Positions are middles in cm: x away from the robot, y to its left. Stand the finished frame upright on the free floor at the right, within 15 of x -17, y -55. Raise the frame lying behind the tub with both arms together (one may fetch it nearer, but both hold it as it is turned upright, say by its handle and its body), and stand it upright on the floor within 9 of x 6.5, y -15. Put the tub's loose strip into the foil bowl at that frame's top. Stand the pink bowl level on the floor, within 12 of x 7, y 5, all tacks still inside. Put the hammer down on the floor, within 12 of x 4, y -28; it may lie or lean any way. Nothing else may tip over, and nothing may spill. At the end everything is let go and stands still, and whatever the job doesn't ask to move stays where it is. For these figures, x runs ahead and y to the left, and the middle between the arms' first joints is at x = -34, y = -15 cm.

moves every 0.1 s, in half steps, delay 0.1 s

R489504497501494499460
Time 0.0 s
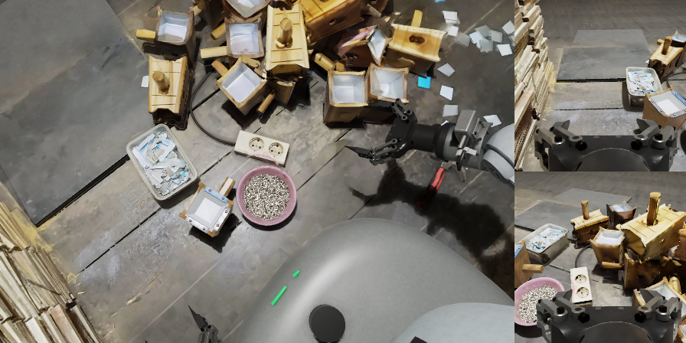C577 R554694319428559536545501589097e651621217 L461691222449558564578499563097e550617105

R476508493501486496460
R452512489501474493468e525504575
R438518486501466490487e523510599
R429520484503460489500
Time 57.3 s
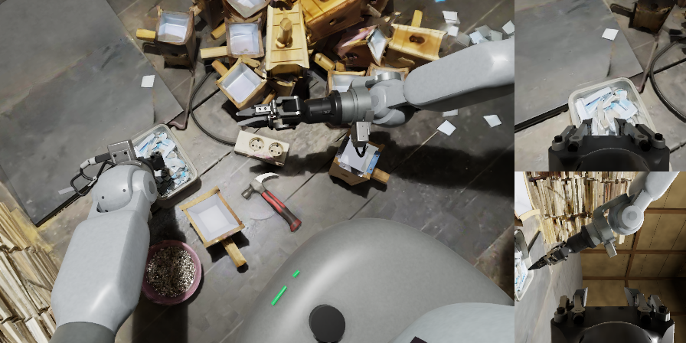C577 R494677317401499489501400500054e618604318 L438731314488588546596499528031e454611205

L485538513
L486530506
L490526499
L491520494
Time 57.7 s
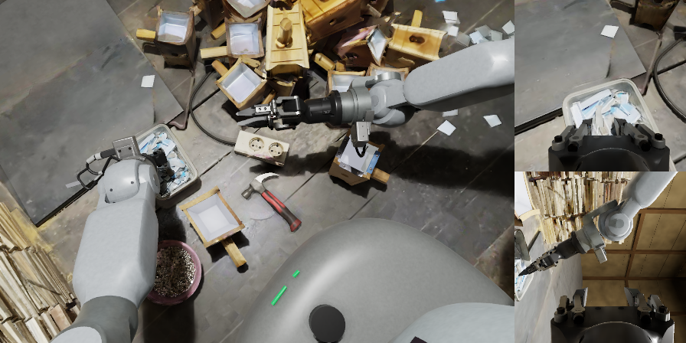C577 R494677317401499489501400500054e618604318 L436737317487588546596499529031e460614211

L496516496
L500510497
L501508496
L501508496497500500469
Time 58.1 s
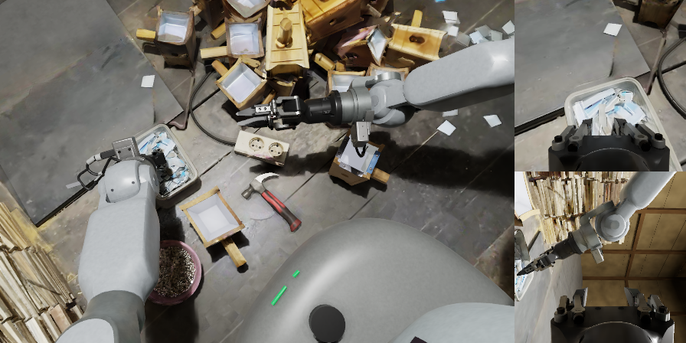C577 R494677317401499489501400500054e618604318 L436738317487588546596499529031e462615213

L501506496497500500469
L504508493497500500480
L504506493500500500489
L504506493500500500489
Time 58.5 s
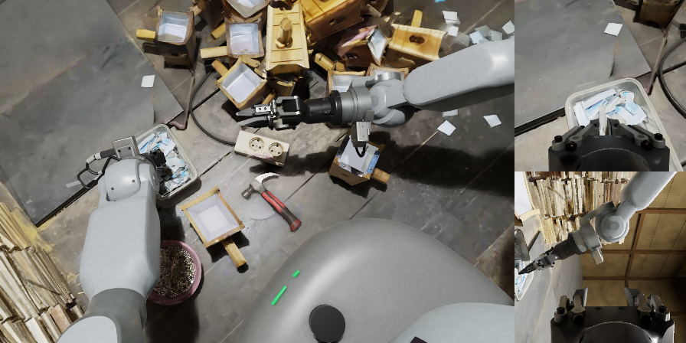C577 R494677317401499489501400500054e618604318 L436738317486588545596500529012e463615213

L504506493499500499489
L501492490
L503478486
L507452476
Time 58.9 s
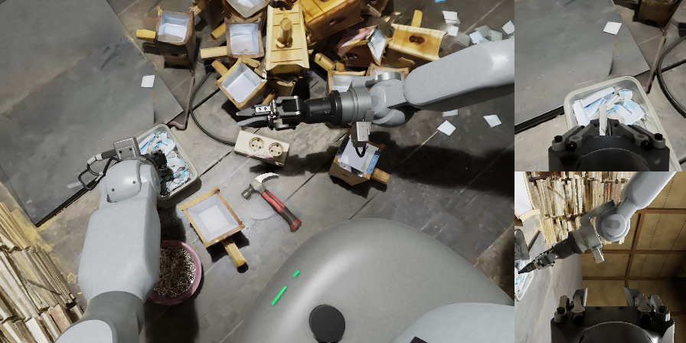C577 R494677317401499489501400500054e618604318 L436737315486588544596500530012e459614210

L515434470
L522438472
L527452476
L521474484
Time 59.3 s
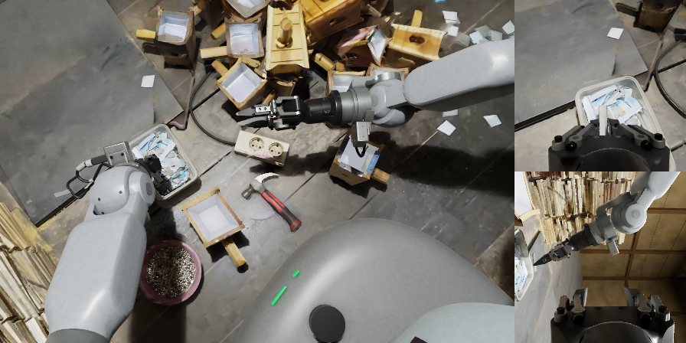C577 R494677317401499489501400500054e618604318 L437726310486588545595500530012e449609201

L510490493
L504496499
Le496492501
L497500497
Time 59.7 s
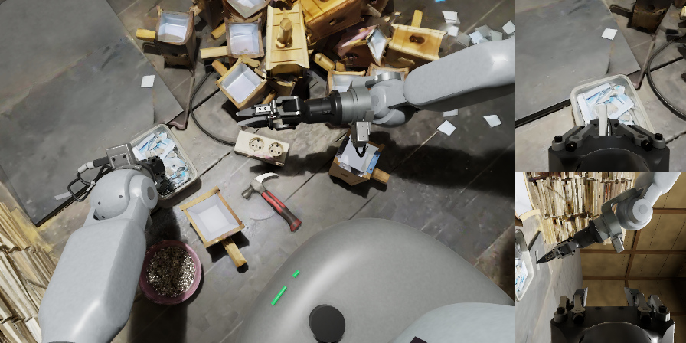C577 R494677317401499489501400500054e618604318 L439724309487589545596499529012e447608198

L497500497
hold
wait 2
L508486491500504500490
L517470483500508500490
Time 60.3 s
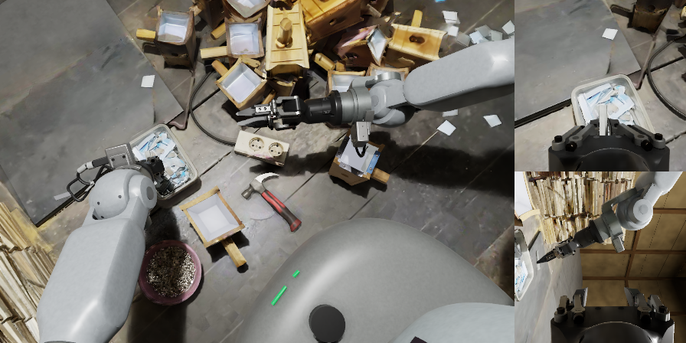C577 R494677317401499489501400500054e618604318 L439723308487588545596499528012e445605197

L534442466500518500490
L553424454500526500490
L560436453500524500490
L565456457500520500490e471452466
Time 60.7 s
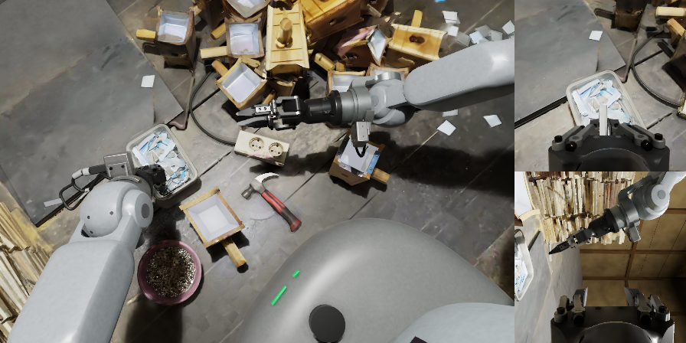C577 R494677317401499489501400500054e618604318 L446711301493588547599500516012e439598189

L563468453499520499490e476454473
L537478471500514500490
L537490469500512500490
L549496459500514500490
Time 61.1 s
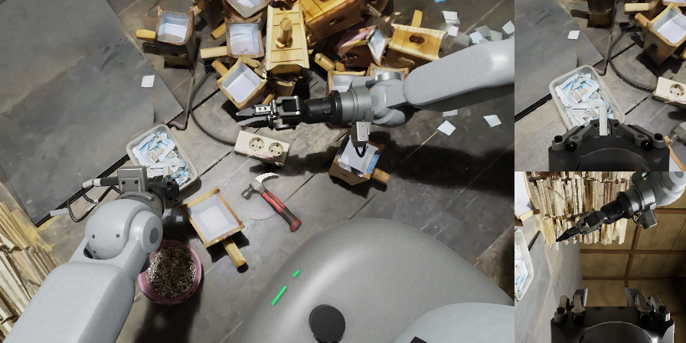C577 R494677317401499489501400500054e618604318 L455707294497588547600500506012e435592184

L558494447500518500490e487472479
L541494467500512500490e490470496
L541500467500512500490
L546508459500516500490
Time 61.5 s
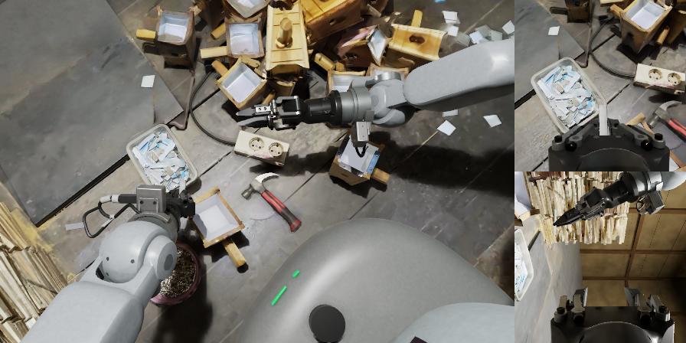C577 R494677317401499489501400500054e618604318 L464706286502588547600500496012e434588180

L559512446499518499490
L538508467499510499490
L534524474499512499490
L534544471500516500490
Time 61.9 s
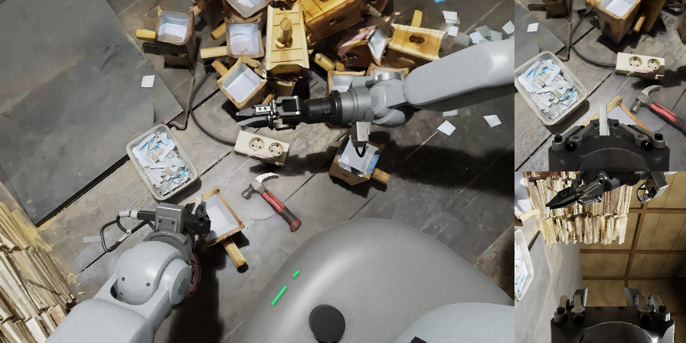C577 R494677317401499489501400500054e618604318 L473708279507588547599500486012e433588178

L536554463499516499490
L524558476499514499490
L510560490500512500490e511524523
L501546493499506501517
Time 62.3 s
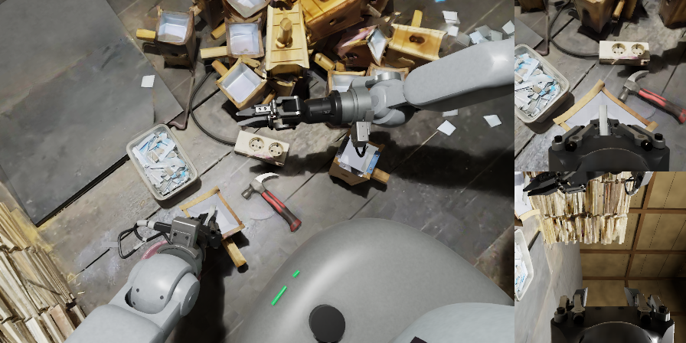C577 R494677317401499489501400500054e618604318 L478719275513588546597499475012e434592180

L497528494499502501517
L499510501500500500514
L500506500500500500505
L501498499
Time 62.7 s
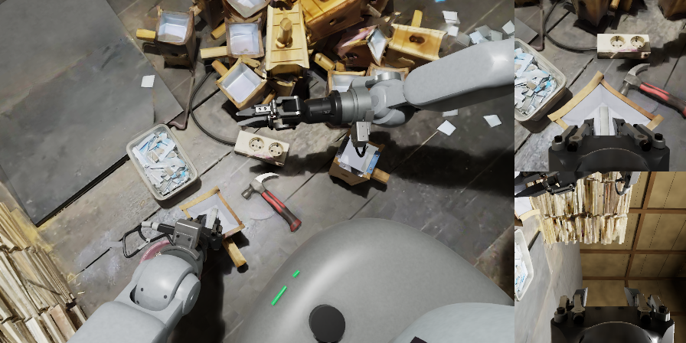C577 R494677317401499489501400500054e618604318 L478722274512588545597500475027e435593181

L501492499
L500460492
L494432483
L491410472
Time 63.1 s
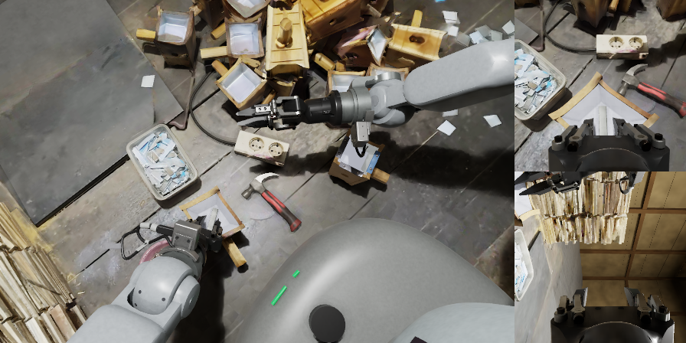C577 R494677317401499489501400500054e618604318 L477716272512589545597500475028e434589177

L494406458
L494428460
L500452466
L503478480
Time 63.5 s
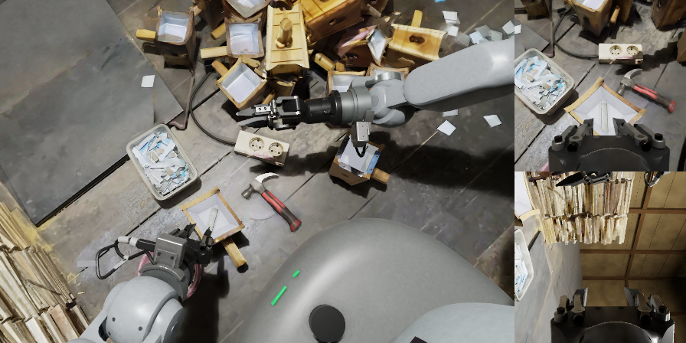C577 R494677317401499489501400500054e618604318 L475701265512588545597500475028e431580168

L501494493
hold
hold
hold
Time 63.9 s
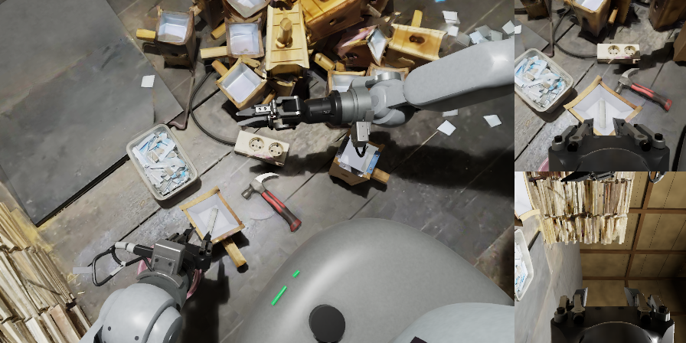C577 R494677317401499489501400500054e618604318 L475700265512588546597500475028e430579166

hold
hold
hold
hold
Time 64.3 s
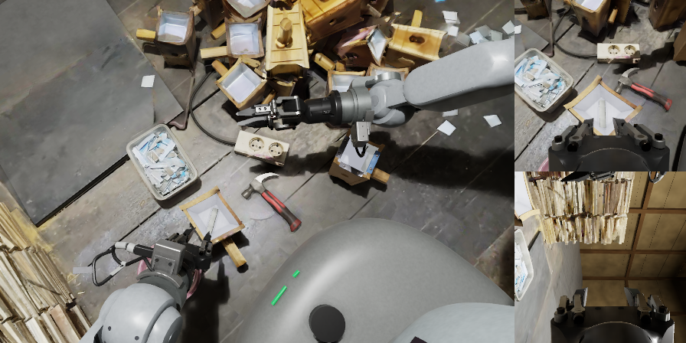C577 R494677317401499489501400500054e618604318 L475700264512588545597500475028e430579166

hold
hold
hold
hold
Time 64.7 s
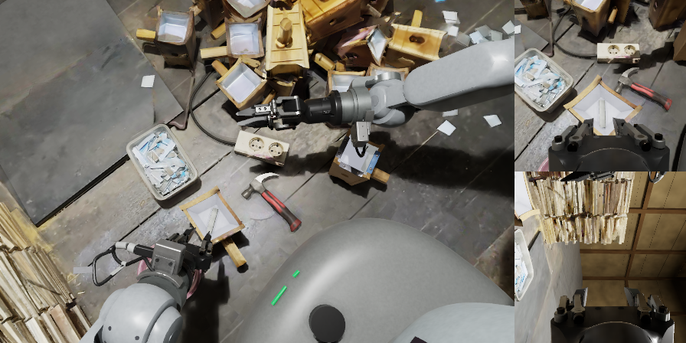C577 R494677317401499489501400500054e618604318 L475700264512588545597500475028e430579166

hold
hold
hold
hold
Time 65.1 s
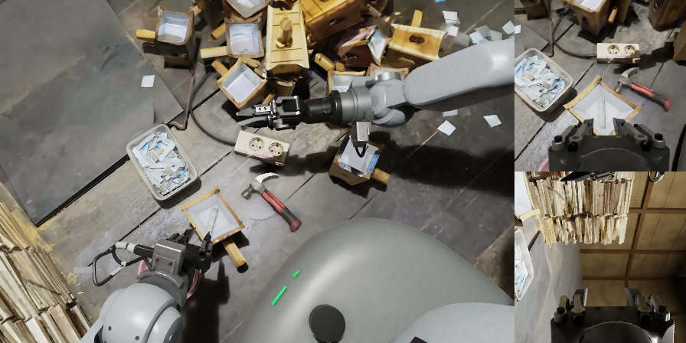C577 R494677317401499489501400500054e618604318 L475700264512588545597500475028e430579166

done
